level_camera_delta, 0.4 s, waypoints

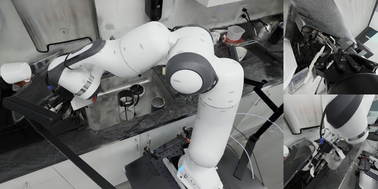R -414 654 514, -74 66 -11, -37 -54 -76, 18. Camera 863, 0 75 66, 100 0 0

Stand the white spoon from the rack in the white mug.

R494505503502502501482
